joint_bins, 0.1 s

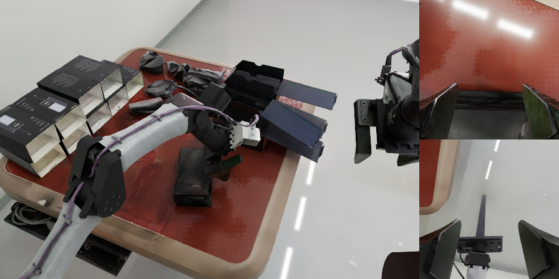R joints -10 86 111 -88 -3 -8, 277 -356 312, 46 -3 -89, -3 -100 1, 75. L joints -36 144 138 -57 25 46, 429 -67 88, 7 -59 -81, -100 -4 -6, 83. Camera -153 -63 772, 70 5 -71, 7 -100 0

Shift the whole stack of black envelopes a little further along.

128 128 128 128 128 128 220 128 131 129 128 128 128 239
